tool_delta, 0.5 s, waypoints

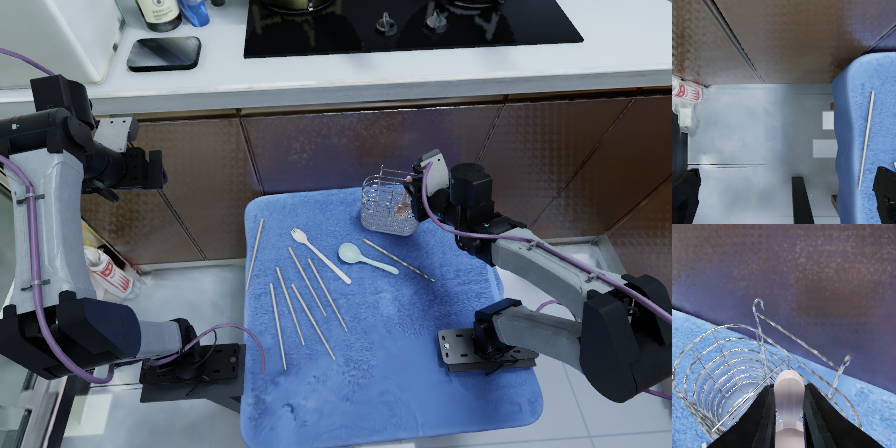R 157 664 513, -46 42 78, 86 0 50, 14. L -374 544 438, -4 89 45, 100 1 7, 90. Camera 840, -1 85 53, 100 1 0

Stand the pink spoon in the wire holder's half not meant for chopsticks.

R501500500500500500515
